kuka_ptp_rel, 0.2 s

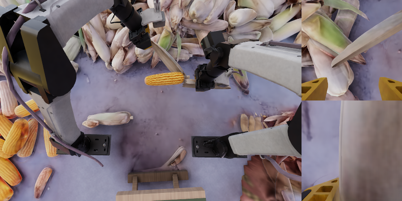R joints 12 98 52 -44 -3 102, 263 -204 104, -1 5 -100, -100 0 1, 25. L joints -23 126 109 -59 25 55, 417 17 202, 4 -48 -88, -99 -15 3, 56. Camera 54 -5 660, 23 2 -97, 2 -100 -1

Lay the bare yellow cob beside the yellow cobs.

R: PTP_REL {A1 0.00, A2 0.00, A3 0.00, A4 0.00, A5 0.05, A6 0.00}
R: GRIP(0.0)
L: PTP_REL {A1 -2.98, A2 -2.27, A3 -1.27, A4 -3.21, A5 -4.54, A6 -2.05}
L: GRIP(61.1)
